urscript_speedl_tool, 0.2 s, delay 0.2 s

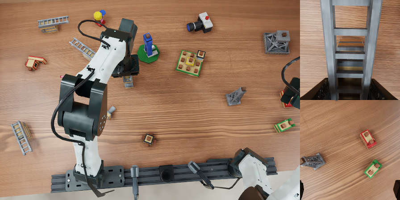R 415 607 205, 21 85 48, 91 1 -42, 95. L -97 817 366, 1 100 2, 99 -1 11, 31. Camera 883, -1 95 31, 100 1 0

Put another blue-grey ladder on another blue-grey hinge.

speedl(in_tool([0.000, 0.000, 0.000, 0.00, 0.00, 0.00]), a=5) # right
rq_move(0) # right
speedl(in_tool([0.000, 0.002, 0.008, 0.03, 0.00, 0.00]), a=5) # left
rq_move(214) # left
